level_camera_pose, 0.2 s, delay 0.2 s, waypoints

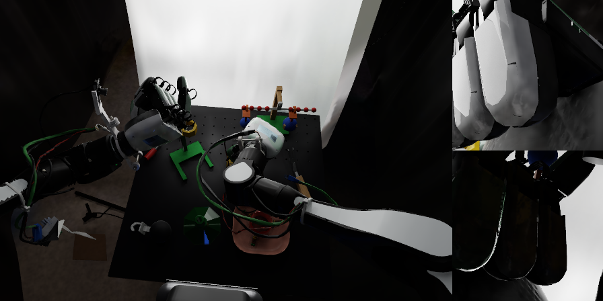R 39 680 405, -58 61 53, -68 -1 -73, 10, tips 39 89 68, 39 54 72, 24 75 5, 40 72 -8, 55 71 -20. L -115 470 433, 24 13 96, 93 -30 -20, 49, tips 17 -109 82, 17 -35 85, 14 -73 18, 31 -74 7, 48 -74 -3. Camera 740, 1 86 51, 100 -1 0
R510670351442561553432499427010t500500500i500500500m500500500r500500500l500500500 L471617358524513596593470480049t500500500i500500500m500500500r500500500l500500500

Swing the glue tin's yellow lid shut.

R511670351452561563421500439000 L471618358525513596593470480054t500501500i500499500
